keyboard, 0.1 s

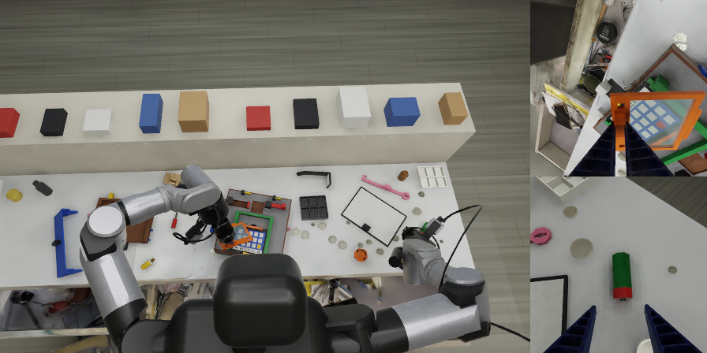R 574 1286 362, 48 71 52, 74 0 -68, 49. L -107 1167 308, 18 93 -33, -44 37 82, 11. Camera 1341, 1 91 42, 100 -1 0

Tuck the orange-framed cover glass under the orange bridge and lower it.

R> x1 L> d3 f1 i1 e4 l2 x11
